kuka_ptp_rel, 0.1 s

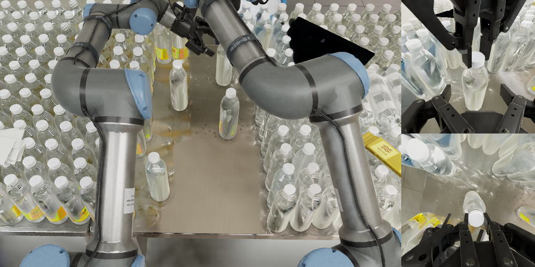R joints -67 -138 -39 -93 90 92, 794 -109 218, -1 0 -100, -94 -34 1, 29. L joints -92 -148 -43 -91 33 104, 800 -76 169, -14 -84 -53, -99 17 0, 88. Camera -252 -39 1077, 59 1 -80, 2 -100 0

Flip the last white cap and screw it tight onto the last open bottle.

R: GRIP(0.2)
L: PTP_REL {A1 -0.16, A2 -0.11, A3 -0.03, A4 0.43, A5 -0.03, A6 -0.33}
L: GRIP(87.5)
